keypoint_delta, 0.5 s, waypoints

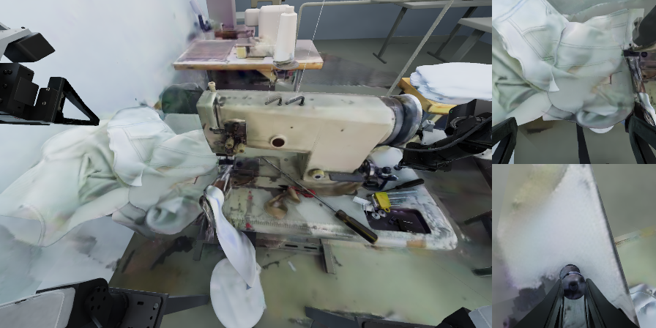R 519 439 337, 15 91 40, 93 1 -38, 21. L -329 153 240, 5 87 49, 100 -1 -9, 98. Camera 476, -4 78 63, 100 5 0

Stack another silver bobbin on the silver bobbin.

R498510505506501498497500502 L500500500
